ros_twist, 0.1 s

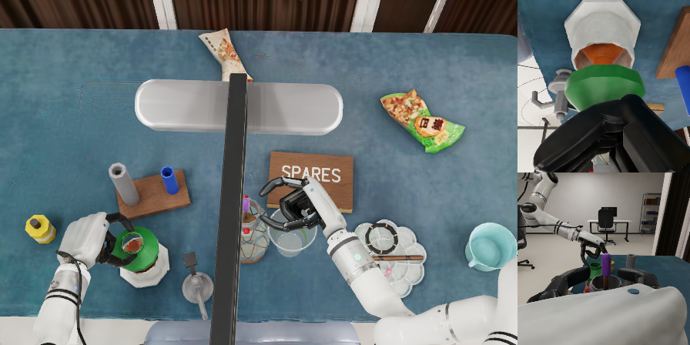R 386 -25 236, -2 100 0, 100 2 0, 36, tips 1 98 122, -13 129 147, -18 70 92, -34 75 80, -51 77 69. L 350 221 131, 12 -69 -71, 99 16 1, 41, tips -1 94 123, 16 131 147, 20 69 88, 37 74 78, 53 77 69. Camera 7 -18 1209, 42 0 -91, 0 -100 0

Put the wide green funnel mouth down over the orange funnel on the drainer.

right_twist: {linear: {x: 0.000, y: 0.000, z: 0.000}, angular: {x: 0.00, y: 0.00, z: 0.00}}
right_gripper: {position: 0.033}
right_thumb: {thumb_x: 0.000, thumb_y: 0.000, thumb_z: 0.000}
right_index: {index_x: 0.000, index_y: 0.000, index_z: 0.000}
right_middle: {middle_x: 0.000, middle_y: 0.000, middle_z: 0.000}
right_ring: {ring_x: 0.000, ring_y: 0.000, ring_z: 0.000}
right_little: {little_x: 0.000, little_y: 0.000, little_z: 0.000}
left_twist: {linear: {x: 0.002, y: 0.001, z: -0.028}, angular: {x: 0.00, y: 0.00, z: 0.00}}
left_gripper: {position: 0.023}
left_thumb: {thumb_x: 0.000, thumb_y: 0.000, thumb_z: 0.000}
left_index: {index_x: 0.000, index_y: 0.000, index_z: 0.000}
left_middle: {middle_x: 0.000, middle_y: 0.000, middle_z: 0.000}
left_ring: {ring_x: 0.000, ring_y: 0.000, ring_z: 0.000}
left_little: {little_x: 0.000, little_y: 0.000, little_z: 0.000}
